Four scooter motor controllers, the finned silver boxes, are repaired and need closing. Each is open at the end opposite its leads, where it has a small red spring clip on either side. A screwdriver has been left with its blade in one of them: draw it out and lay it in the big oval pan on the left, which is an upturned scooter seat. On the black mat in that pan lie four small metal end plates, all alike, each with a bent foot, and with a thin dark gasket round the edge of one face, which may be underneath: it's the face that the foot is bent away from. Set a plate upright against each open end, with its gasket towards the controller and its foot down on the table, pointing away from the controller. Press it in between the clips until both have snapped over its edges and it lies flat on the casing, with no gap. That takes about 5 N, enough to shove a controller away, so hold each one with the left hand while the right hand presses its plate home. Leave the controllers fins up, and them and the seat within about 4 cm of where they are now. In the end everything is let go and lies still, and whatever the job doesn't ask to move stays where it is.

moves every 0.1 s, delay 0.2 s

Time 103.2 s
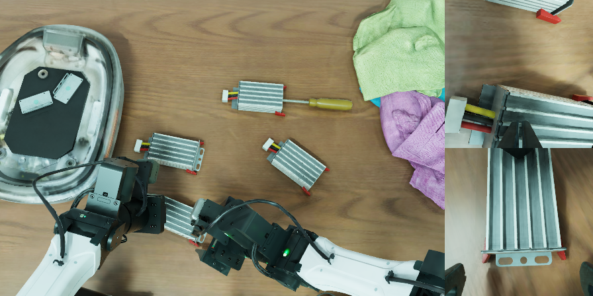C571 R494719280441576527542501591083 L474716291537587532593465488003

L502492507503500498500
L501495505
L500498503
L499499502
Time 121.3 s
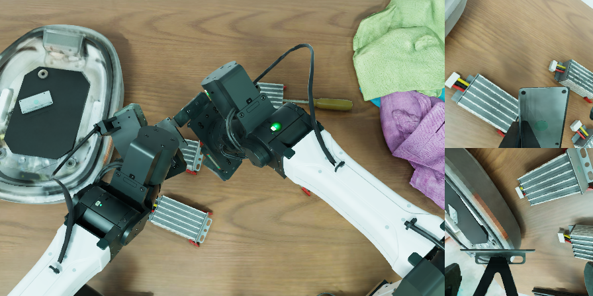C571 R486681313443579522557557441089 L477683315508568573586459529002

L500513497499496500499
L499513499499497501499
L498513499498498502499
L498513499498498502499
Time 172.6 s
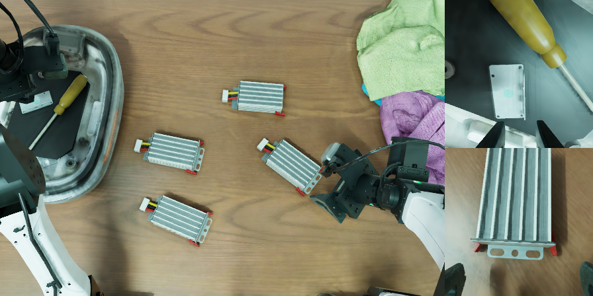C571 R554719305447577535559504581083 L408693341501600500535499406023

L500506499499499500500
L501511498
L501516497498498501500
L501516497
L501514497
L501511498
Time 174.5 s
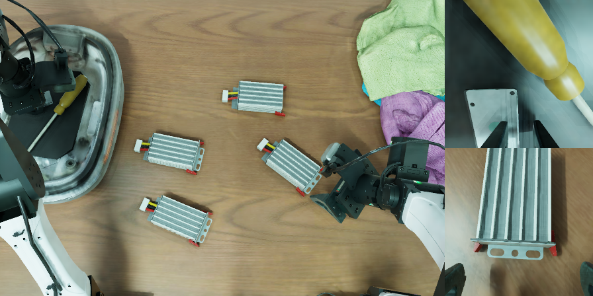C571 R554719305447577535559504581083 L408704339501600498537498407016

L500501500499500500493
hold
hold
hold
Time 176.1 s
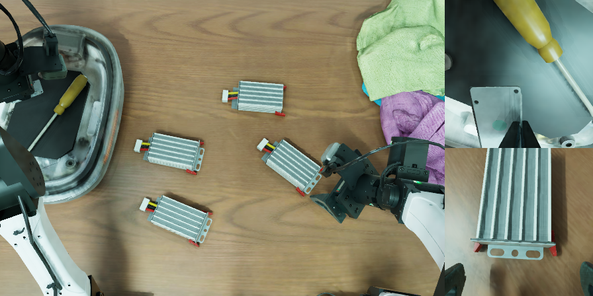C571 R554719305447577535559504581083 L408692340500600500538500407002

L501505500
L501504500
L501504500
L501504500
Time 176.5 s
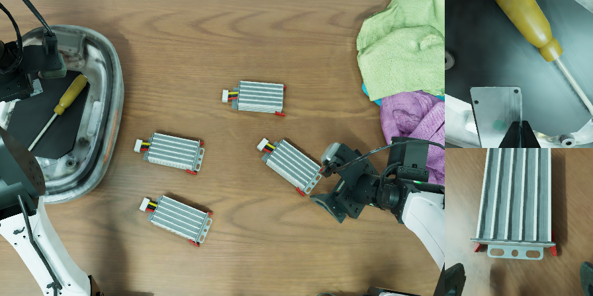C571 R554719305447577535559504581083 L408691340500600500538500407002

L501504499
L501502500
hold
hold
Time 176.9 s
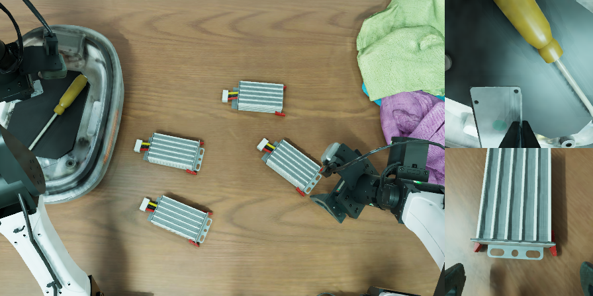C571 R554719305447577535559504581083 L408692340500600498538499407002

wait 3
L503486500504500501499
L504472499507500503499
L518472495508500507499
L532471491508500511499
L531476491506499511499
L532484490506498511499
L530493488506496513499
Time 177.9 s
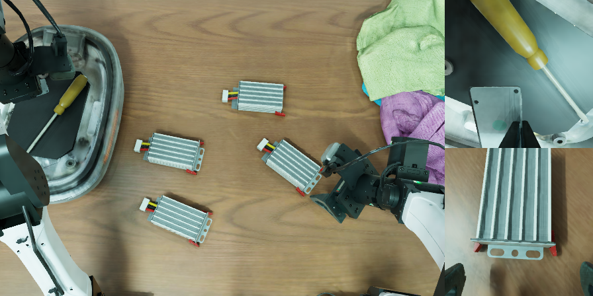C571 R554719305447577535559504581083 L414688338495600502536504407002

L534494483506495515499
L528490486506496512499
R500492501 L526488487508495512499
R500485501 L527490487510494512499
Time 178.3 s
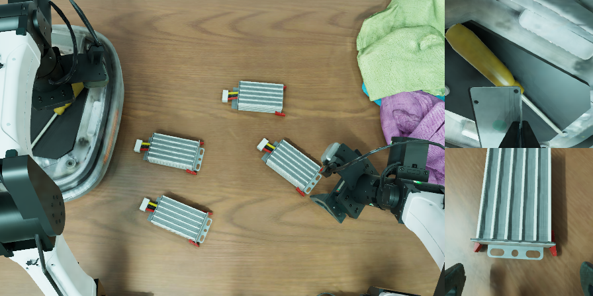C571 R554719305447577535559504581083 L426687336485599507534512407002

R500477505 L532492485511494513499
R501476511505501499500 L525491488510495511499
R500468515503502497506 L522491488511494510499
R498462515499504495506 L521492489513494510499
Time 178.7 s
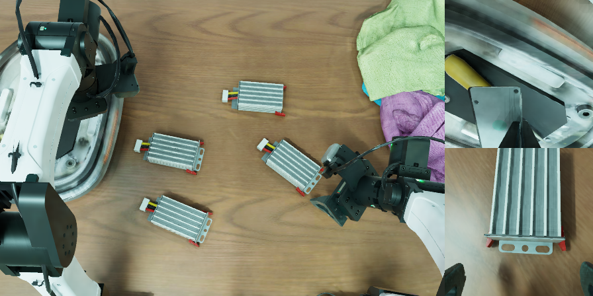C571 R553717303446578533559507581083 L438687332475596513533521408002

R497454521500504493500 L527492487514495510499
R499461520501504493500 L521491489513495508499
R499465522499507491500 L521490489515495507499
R497465523497509489500 L525491489517495507499
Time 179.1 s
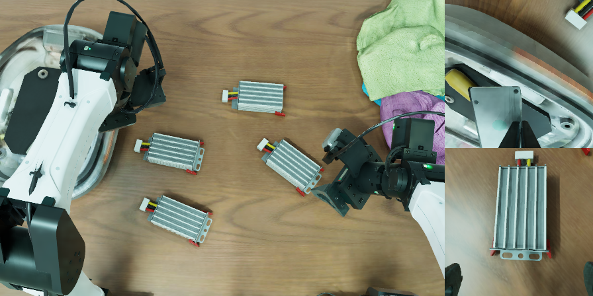C571 R552706307449580531560507580088 L448687330467592522531532411002

R495462528496510487500 L532491487519495507499
R499473524497510490500 L522491490516495506499
R500476524497511489500 L520491491518494504499
R499474523496512487500 L522490491520494504499
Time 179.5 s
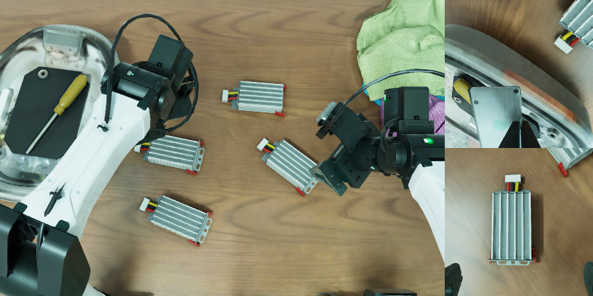C571 R550694313458585530564504577088 L460687326462587533529544415002

R495466529498512486500 L530490488522496503499
R499475524500511489500 L519490492517495502499
R500476523501512489500 L516490493518495501499
R499474523500512487500 L520490493520495500499
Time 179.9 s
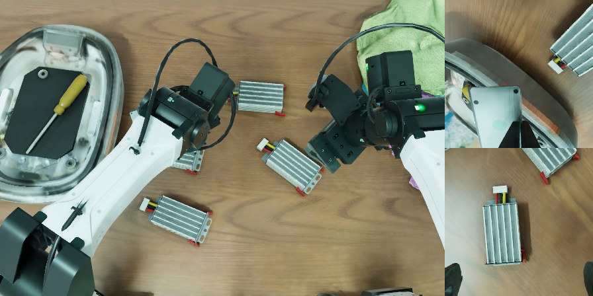C571 R548687319468590528569502573088 L469687324460581543527556422002

R495466529502513486500 L528491490522497499499
R499474524503511489500 L518491493518497499499
R499475523504512489500 L516491493518496498499
R497472523504513487500 L520492493520497497499
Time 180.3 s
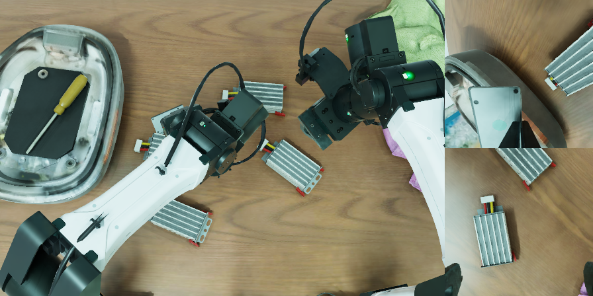C571 R546677326481594529575495566088 L481687321461573556528567432002

R492467527506513487500 L527493491521498497499
R486470522508514486500 L528500491521498496499
R482476516509516486500 L528507492522498495499
R481480512509515486500 L524512492520498495499
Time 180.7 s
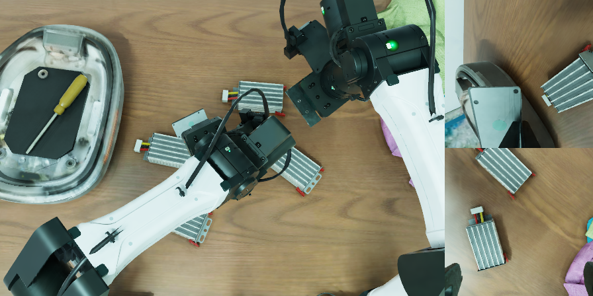C571 R542668332494595532579486559088 L491685319465565568531576443002

R480491503508514488500 L523515491519498495499
R480499496507513490500 L524515491520498493499
R481503491506512492500 L523515491519499494499
R480509487505510493500 L518508491517499494499
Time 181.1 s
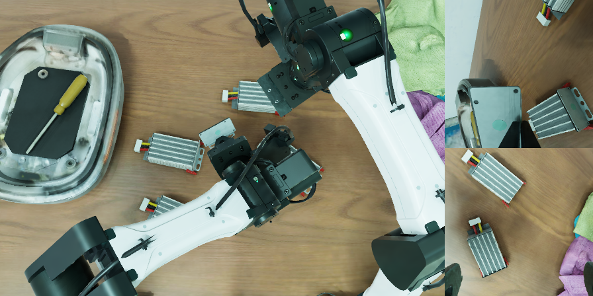C571 R534664333507593536582474551088 L503690317472555579538582456002

R479515483504509494500 L514501493516499495499
R481520481503508494500 L511496494514499495499
R480520480503507495500 L504496495511498498499
R480518480504507495500 L498497497508498500499
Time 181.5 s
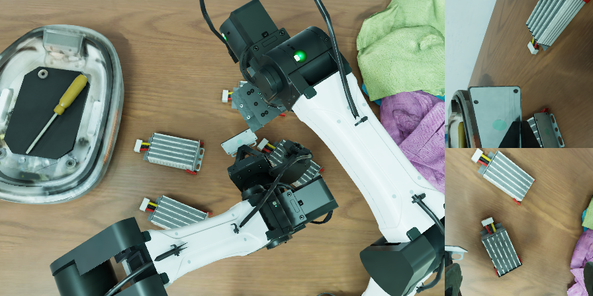C571 R525668328513592537583469546088 L513694314479546586545583467002

R481516481504507495500 L496498498507498500499
R482515483504507496500 L496497498506498500499
R486516486504506496500 L495498497505499501499
R488517488503506495500 L494499498505499501499
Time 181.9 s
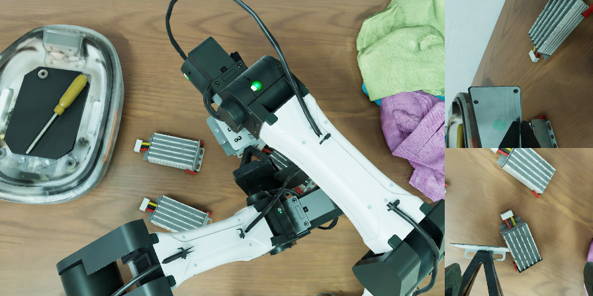C571 R516673320517592537584467544088 L515694314480542588547583471002

R490515491503505495500 L494499498504499502499
R492513494503504495500 L493499497504499502499
R497510496503504495500 L495497498503499501499
R498509496503503495500 L497497499
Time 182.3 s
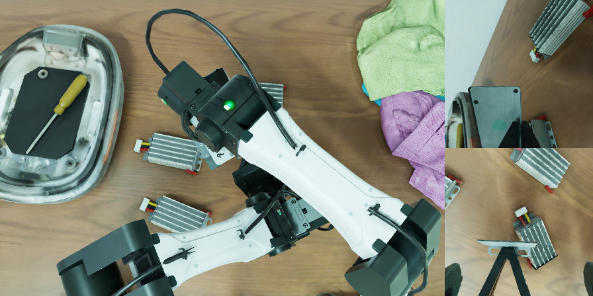C571 R511677315518591536585467541088 L514694314479541589547584472002

R499509496503503495500 L499496500
R498509496502502495500 L499497500
R498509496502502495500 L500498500
R498509496502502495500 L501497500
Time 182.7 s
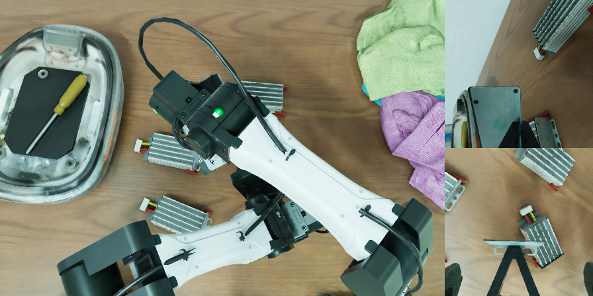C571 R509678314519591537585466540088 L513694313478539589545585474002

R498508497503501495500 L501497500
R500506498503501495500 L501497500
R503505499502501494500 L501497500
R504505501502501495500 L501497500
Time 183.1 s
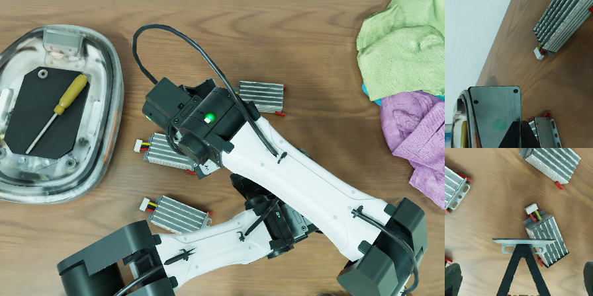C571 R507679312519591536586466539088 L513694313478539590546585474002

R503505502503501495500 L501498500
R503504501503501495500
R503504500502501496500
R502503501501500497500
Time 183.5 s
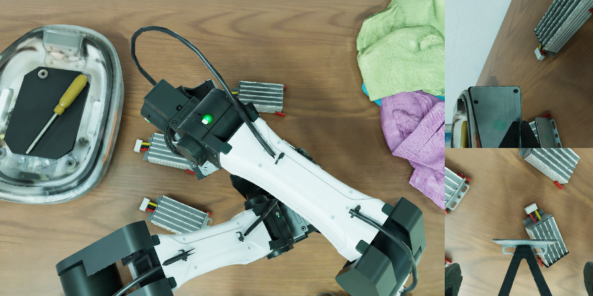C571 R507680312521591537585465538088 L513694313478539590546585474002

R502501501
hold
hold
hold
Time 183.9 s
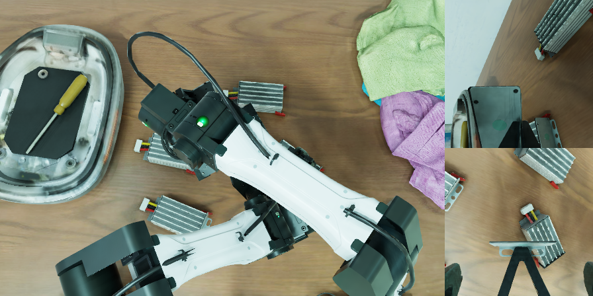C571 R508681313524589538584462537088 L513694313478539590546585474002

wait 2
R501502500500500500500
R502507502
R504511504501501500500
R504512507
